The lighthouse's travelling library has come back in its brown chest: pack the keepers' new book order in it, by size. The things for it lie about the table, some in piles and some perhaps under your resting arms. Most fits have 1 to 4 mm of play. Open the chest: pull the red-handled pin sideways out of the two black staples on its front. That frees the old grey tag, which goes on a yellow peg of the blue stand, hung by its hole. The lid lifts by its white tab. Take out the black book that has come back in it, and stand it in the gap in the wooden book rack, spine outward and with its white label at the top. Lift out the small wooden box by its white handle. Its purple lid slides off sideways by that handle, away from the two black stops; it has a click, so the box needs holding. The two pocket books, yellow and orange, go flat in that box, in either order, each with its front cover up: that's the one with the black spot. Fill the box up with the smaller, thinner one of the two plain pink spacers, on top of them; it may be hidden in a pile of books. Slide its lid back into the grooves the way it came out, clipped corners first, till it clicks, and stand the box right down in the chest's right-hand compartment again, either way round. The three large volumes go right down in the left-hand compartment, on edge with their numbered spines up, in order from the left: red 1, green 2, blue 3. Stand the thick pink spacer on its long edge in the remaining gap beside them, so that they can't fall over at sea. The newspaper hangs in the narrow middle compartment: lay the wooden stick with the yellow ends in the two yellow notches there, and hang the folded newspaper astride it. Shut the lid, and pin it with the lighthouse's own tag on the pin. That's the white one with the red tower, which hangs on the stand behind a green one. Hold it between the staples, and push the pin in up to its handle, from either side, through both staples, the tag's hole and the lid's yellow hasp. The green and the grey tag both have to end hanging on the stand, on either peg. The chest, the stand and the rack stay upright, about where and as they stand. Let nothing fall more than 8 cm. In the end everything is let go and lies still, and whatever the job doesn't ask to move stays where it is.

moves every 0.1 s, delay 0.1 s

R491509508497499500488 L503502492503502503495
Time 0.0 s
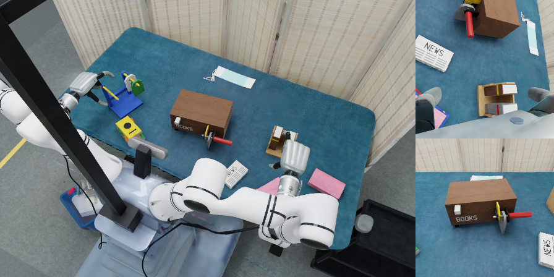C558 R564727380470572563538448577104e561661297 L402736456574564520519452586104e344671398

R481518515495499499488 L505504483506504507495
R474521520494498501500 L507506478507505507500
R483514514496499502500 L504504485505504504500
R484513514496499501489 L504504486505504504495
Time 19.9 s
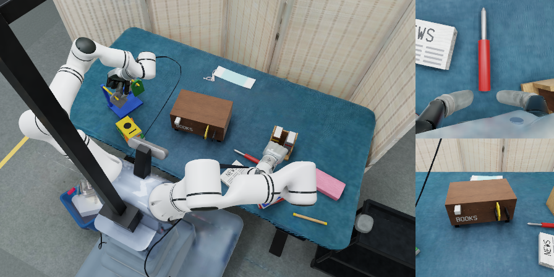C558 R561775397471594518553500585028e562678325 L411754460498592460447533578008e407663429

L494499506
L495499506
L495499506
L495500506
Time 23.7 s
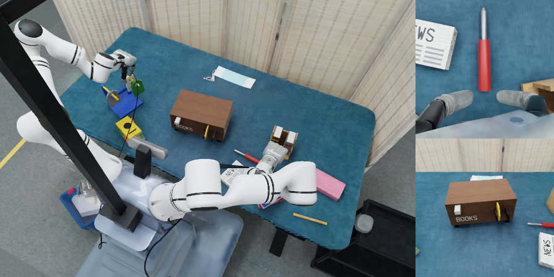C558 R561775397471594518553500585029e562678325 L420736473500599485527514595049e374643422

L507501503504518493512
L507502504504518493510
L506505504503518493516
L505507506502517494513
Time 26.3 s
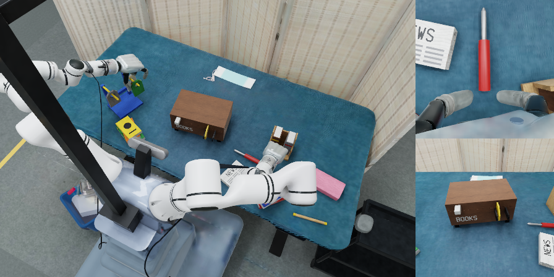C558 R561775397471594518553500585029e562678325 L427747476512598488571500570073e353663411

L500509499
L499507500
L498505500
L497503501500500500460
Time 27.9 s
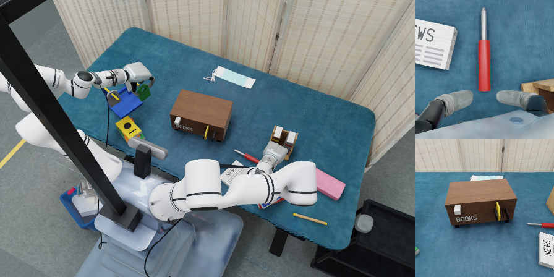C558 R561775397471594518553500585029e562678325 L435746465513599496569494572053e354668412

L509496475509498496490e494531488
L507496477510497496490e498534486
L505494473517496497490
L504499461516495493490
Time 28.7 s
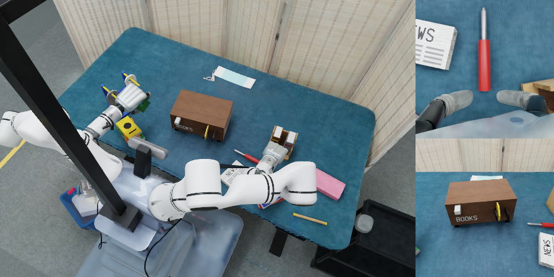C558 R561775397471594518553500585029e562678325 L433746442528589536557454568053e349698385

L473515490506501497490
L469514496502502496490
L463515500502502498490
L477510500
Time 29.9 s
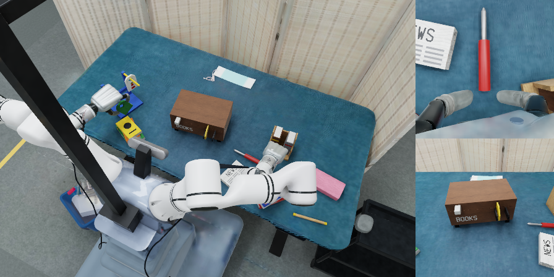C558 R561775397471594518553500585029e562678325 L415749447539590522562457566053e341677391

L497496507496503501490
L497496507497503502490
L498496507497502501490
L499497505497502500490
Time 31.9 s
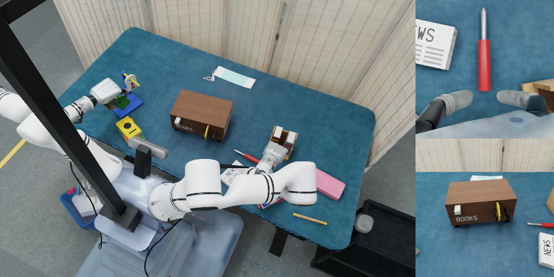C558 R561775397471594518553500585029e562678325 L412748451534592519565462566053e342671395

L494500506
L495500506
L495500505
L495500505
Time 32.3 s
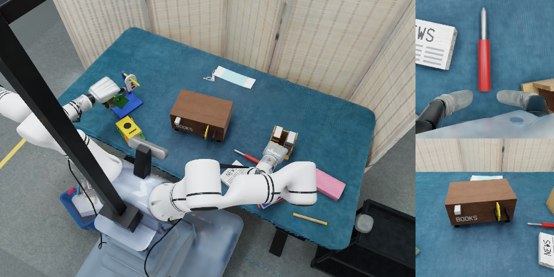C558 R561775397471594518553500585029e562678325 L410749453534592519565462566053e342670395

L495500505
L495500505
L495500506
L495500505
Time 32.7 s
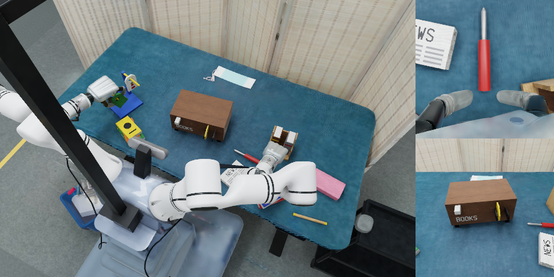C558 R561775397471594518553500585029e562678325 L408749455534592519565462566053e342670395

L497501503
L499503501
L500503500
L501502500
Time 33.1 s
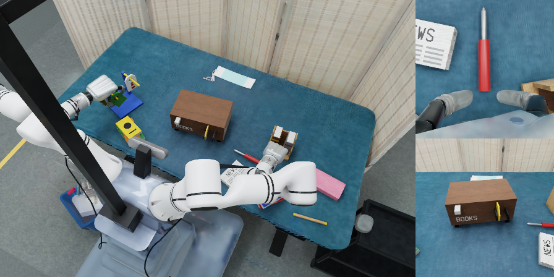C558 R561775397471594518553500585029e562678325 L408749456533592520565462565053e342670396

hold
hold
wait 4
L500500500500500500520
L500500500500500500520
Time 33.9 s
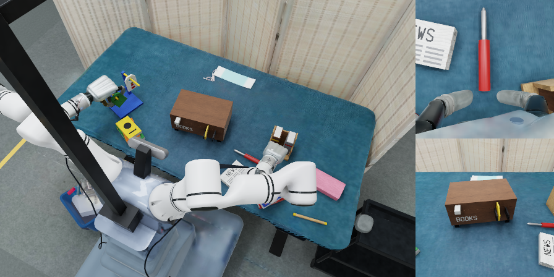C558 R561775397471594518553500585029e562678325 L408750456534592520565462565053e342670396

L500500500500500500514
L500500500500500500505
hold
hold
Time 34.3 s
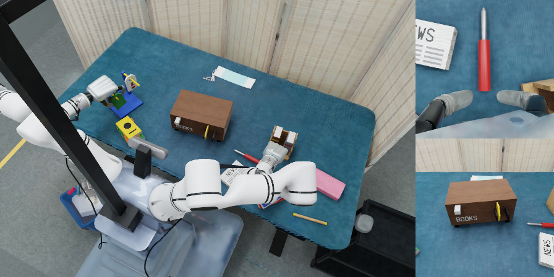C558 R561775397471594518553500585029e562678325 L408750456534592520565462565058e342670396

hold
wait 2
L495487497
L490475494
L497471491504501506500
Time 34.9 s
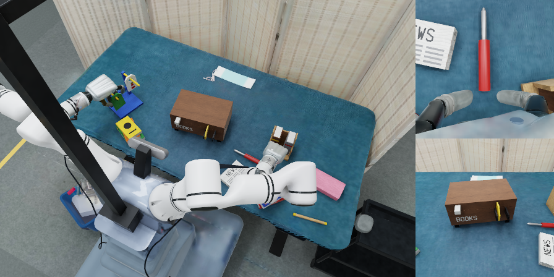C558 R561775397471594518553500585029e562678325 L406745455534592520565462565058e341667395

L508475488507502512500
L520481485509503513493
L523488486510503514493
L526494485510504512491
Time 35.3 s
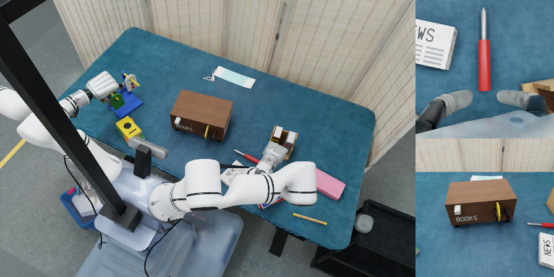C558 R561775397471594518553500585029e562678325 L411737450514593534576468557058e340663393

L525496484511505511494
L522501483512506510493
L521503483512506508500
L519506483513507508495
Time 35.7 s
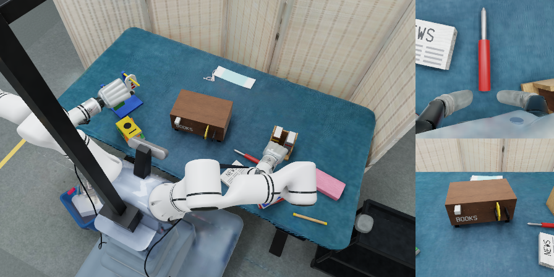C558 R561775397471594518553500585029e562678325 L421736444503586550585471544046e341673392

L518508483514508508500
L517510483515509508495
L516510484515509507500
L515511484515509507495
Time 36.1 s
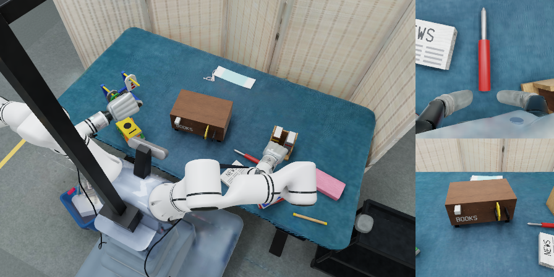C558 R561775397471594518553500585029e562678325 L428740438502573568593474526037e343685389

L516512484515510507500
L518513485515510507500
L520513486515511507500
L523514487514512506491
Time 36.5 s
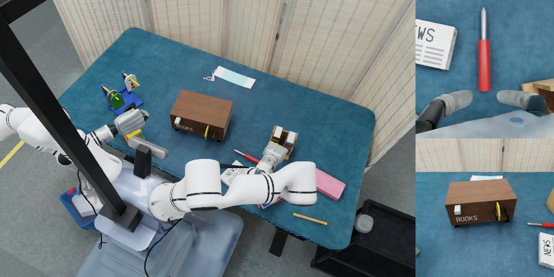C558 R561775397471594518553500585029e562678325 L435745431506557582598480507032e348694389

L526515489514513506491
L529517492513513506492
L531517494511513505495
L523512496508510504500
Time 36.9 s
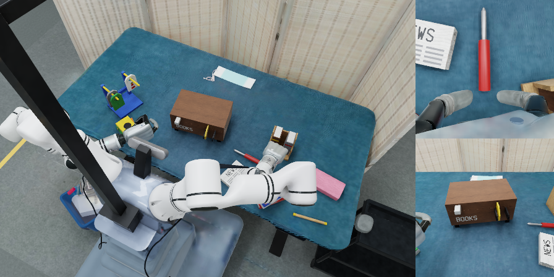C558 R561775397471594518553500585029e562678325 L446752428517543589598488486015e355701393

L524512499505509503500
L529515501504510503500
L532516502505511503500
L521510502504507502500
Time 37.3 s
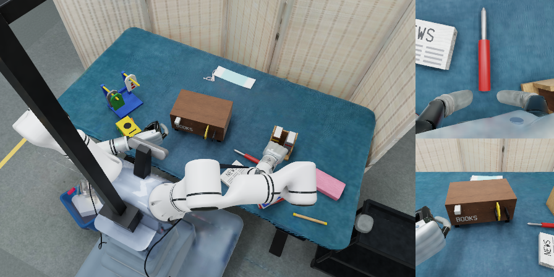C558 R561775397471594518553500585029e562678325 L457758428528538588596494472015e363705398

L517508502503506502489
L517508502502506502489
L516507502503506502500
L513506502502505501500
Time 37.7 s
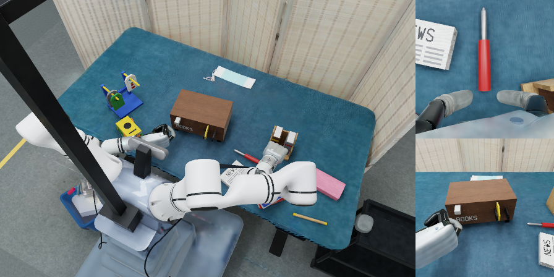C558 R561775397471594518553500585029e562678325 L463761428535536587593497464000e369706402

L511505502502503501500
L509503501502503501500
L508503501
L507503501501502501500
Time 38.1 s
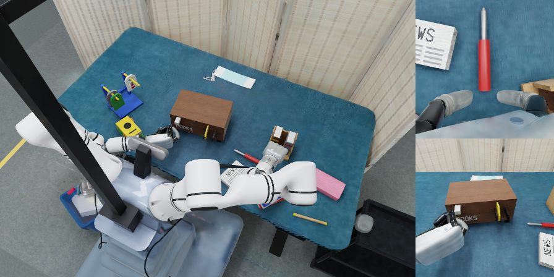C558 R561775397471594518553500585029e562678325 L467763429538535586592499460000e373707404

L507503500501502500500
L506503501501502500500
L505502501
L503500500
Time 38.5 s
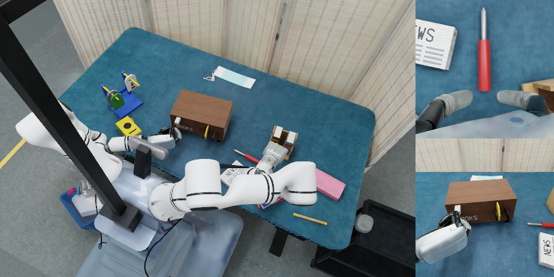C558 R561775397471594518553500585029e562678325 L469764429540534585591500458000e375708405

L501500500
hold
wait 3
L503502506
L506504512
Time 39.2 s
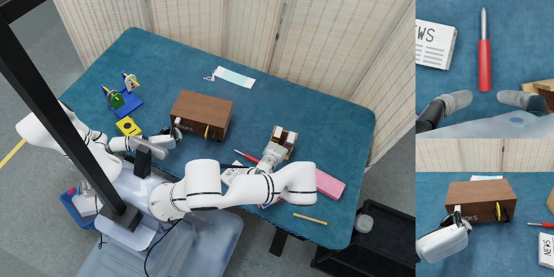C558 R561775397471594518553500585030e562678325 L470765430540534585591499458000e377708405

L508505515
L508505514
L504492509
L501479504
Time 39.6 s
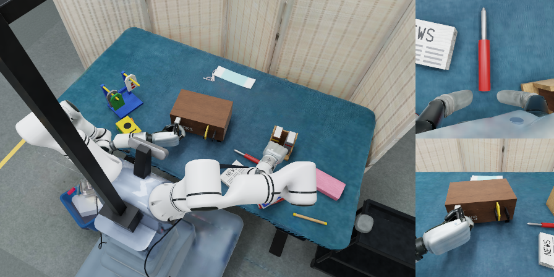C558 R561775397471594518553500585030e562678325 L473765434540534585591500458000e379708407

L500470504
L500466505
L502461510
L503459514
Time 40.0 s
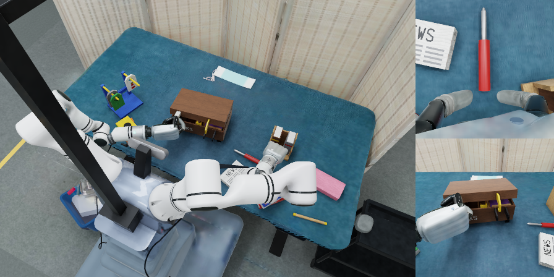C558 R561775397471594518553500585030e562678325 L474752436540534585591500458000e374699412

L505459520
L506460524
L508464528
L509467531
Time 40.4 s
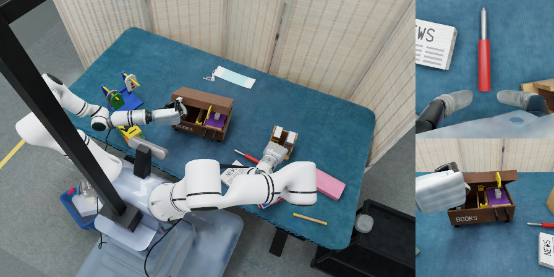C558 R561775397471594518553500585030e562678325 L476737445540535585591499458000e373687419

L510471534
L510473537
L510479538
L509484536
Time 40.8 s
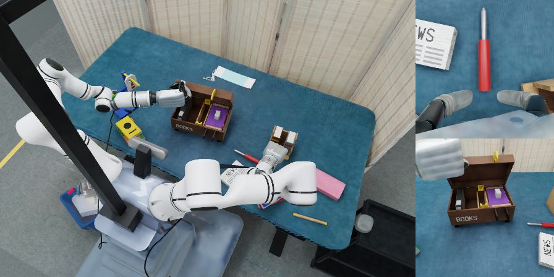C558 R561775397471594518553500585030e562678325 L481727459540535584590499457000e377678424

L507489527
L506493527
L507496527
L507497525
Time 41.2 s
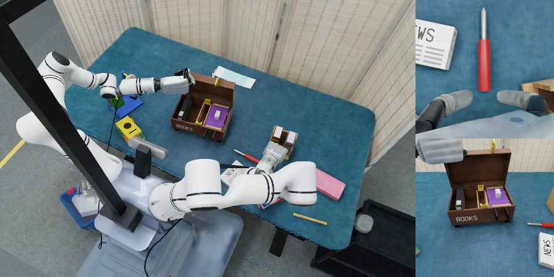C558 R561775397471594518553500585030e562678325 L484723471540535585591499458000e383675427

L505498515
L503500513
L503502512
L503502511
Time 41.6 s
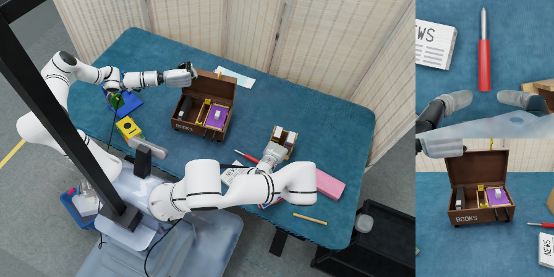C558 R561775397471594518553500585030e562678325 L486723477540534585591499458000e387675428

L503502509
L502502507
L502502505
L502502505
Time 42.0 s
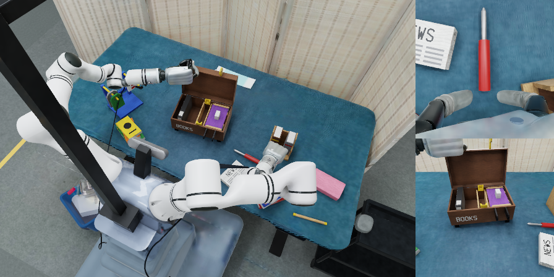C558 R561775397471594518553500585030e562678325 L487724480540534585591499458000e390677428

L502502506
L501503507
L501502503
hold
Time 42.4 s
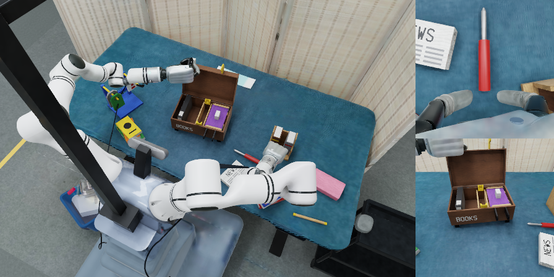C558 R561775397471594518553500585030e562678325 L488724482540534585591499458000e392677428

hold
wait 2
L494498487498501501514
L488496474496500502506
L487506476489498504500
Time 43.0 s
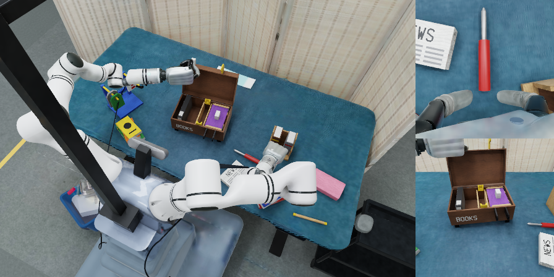C558 R561775397471594518553500585030e562678325 L486724476540536584590500457004e390675428

L491518483483497506500
L493522487482497507509
L494523487482498508509
L495522487482498508509
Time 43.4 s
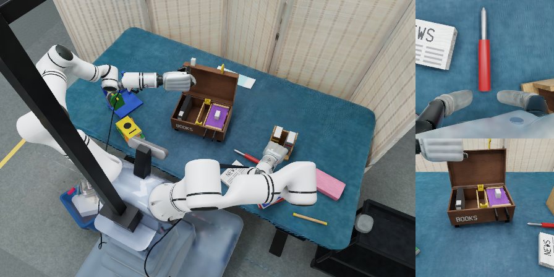C558 R561775397471594518553500585030e562678325 L483732469533561572592497460005e386668428

L495522488483497508508
L495523487483497507510
L496523487482498507508
L495523488483498508510
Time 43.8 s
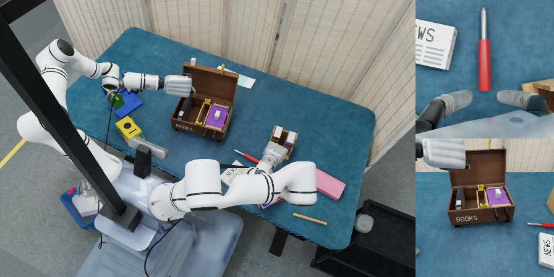C558 R561775397471594518553500585030e562678325 L482742463523582553593497465014e389663429

L495522490484498508508
L495521490485498507511
L497517492488499506508
L498514492490499504505
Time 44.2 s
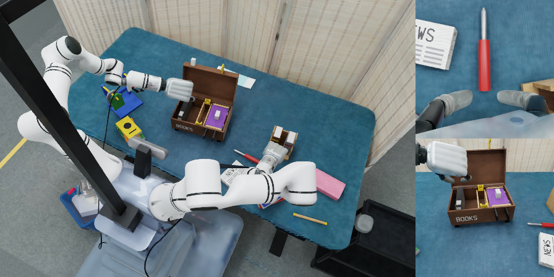C558 R561775397471594518553500585030e562678325 L480751458513593533595499468023e395661430

L499507497495500502500
L499507497496500502508
L499507497495499502508
L499508496495499502506
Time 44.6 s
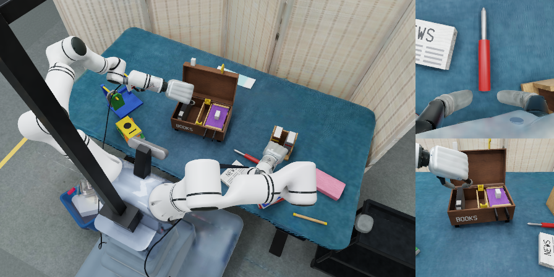C558 R561775397471594518553500585030e562678325 L479754456509596525595499469028e398661430

L499507497496500502500
L499506496496500502500
L499506497496500502500
L499506497495500502500
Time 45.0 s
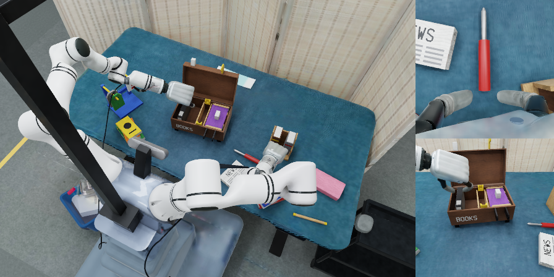C558 R561775397471594518553500585030e562678325 L479757455506598519595500470029e400661430

L500503499
hold
hold
hold
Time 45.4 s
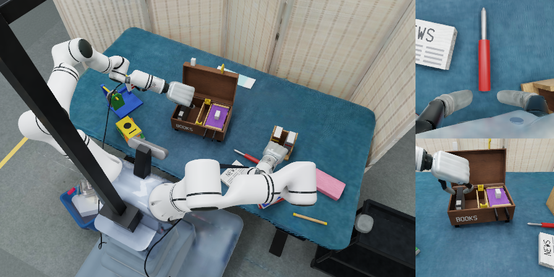C558 R561775397471594518553500585030e562678325 L479757454505599516595500470029e402662430

hold
L500506501
L500512502
L499514501
L499512501
L500510501500499500500
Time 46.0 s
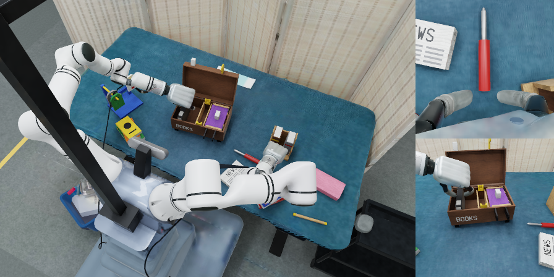C558 R561775397471594518553500585030e562678325 L479762455505598517595500469029e403666429

L499509502
L499507502
L499504502
L499503500500499500468
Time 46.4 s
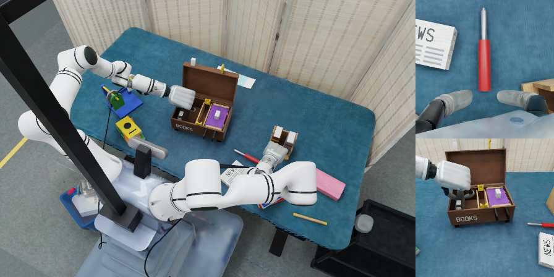C558 R561775397471594518553500585030e562678325 L479764456505598517595500470029e404668429

L499501500500499500468
L499501500499499500486
L499501500500500500486
L499501499500500500486
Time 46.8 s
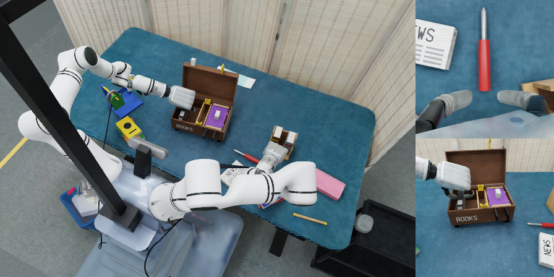C558 R561775397471594518553500585030e562678325 L479764456505598517596500470021e403668429

L499488499
L499475500
L501465502
L503464502
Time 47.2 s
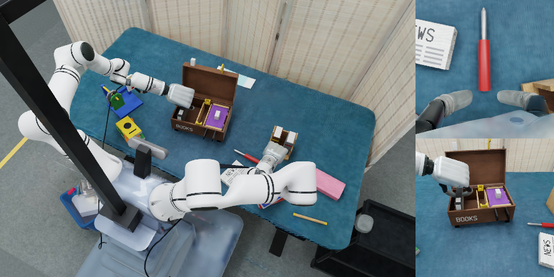C558 R561775397471594518553500585030e562678325 L478757455504599516596501471022e402661429

L503464502
L503464502
R500485502499504505508 L504471501499496498490
R500470503498508509508 L504479500497491497490
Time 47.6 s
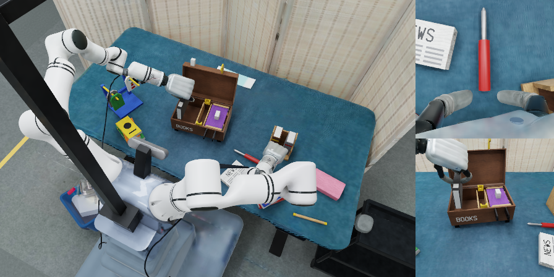C558 R561774397469593517555503583031e562674326 L479745455505599516596499473022e400651429

R501464506499508509505 L505483498496490497490
R497466505498508510510 L505487499495489496490
R496465505497509511511 L506490498494488495490
R496467507498508510507 L505494498495489496490
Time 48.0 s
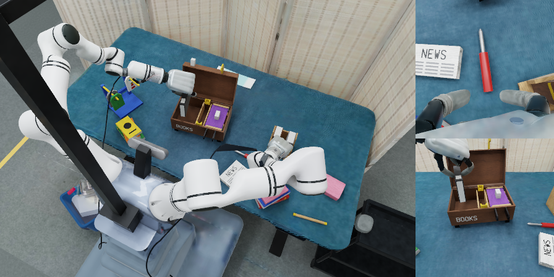C558 R561759398458589519564514575040e563659328 L481741454507599510599494488022e396648428

R491469509499510510511 L506493498494488495490
R486469511500512512510 L507492497493485495490
R489478510500508508507 L505493498495489496490
R488480511500509508509 L506493496493489495490
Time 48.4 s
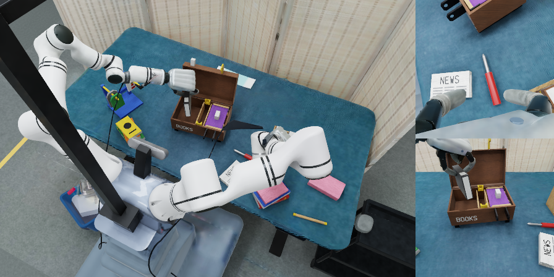C558 R558748402450583525572523566047e560645331 L483739452511599504599488505022e393649428

R481478512500512512509 L506492499493486495490
R486482511501508508506 L506493497494490496490
R485484512501509508509 L507492497495490496490
R480481514500513511508 L508491498495486495490
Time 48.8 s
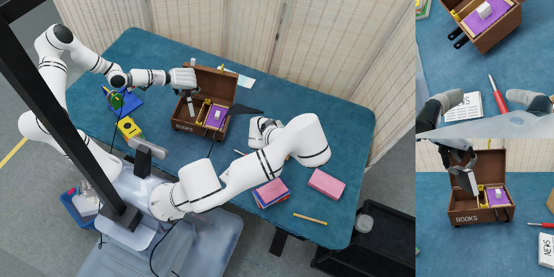C558 R552742405443575533577534554055e557639335 L484737452516599499596485522022e394649428

R485485513501508507506 L507493498496490496490
R485486513501509507508 L506495497495490496490
R480484514501514510508 L506494498494486495490
R483486514502508507506 L506494498496491496490
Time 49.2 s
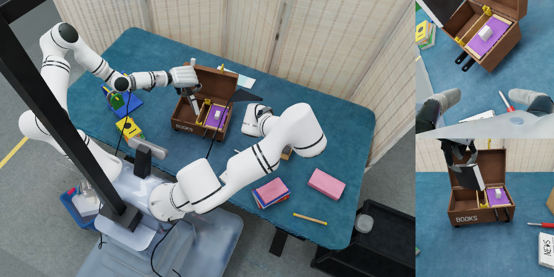C558 R544735411440567544580544542061e554635339 L486735451522597494590482540022e398648428

R484488513501508507508 L506494498496491496490
R480485515500514510508 L507492498494486495490
R481487514501509507505 L507493497496490496490
R481489513501509507507 L507493497496490496490
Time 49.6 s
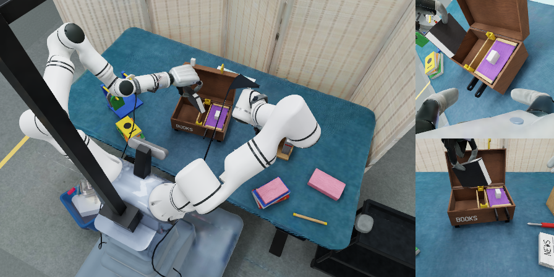C558 R537730417440560553579551532065e551633343 L488733449528596491582481554022e403648428

R478487515501514510507 L507493498495486496490
R481489512501508507505 L507493497497491497490
R482490512500509506508 L507493497496491496490
R478488515500514509508 L507492498494486495490
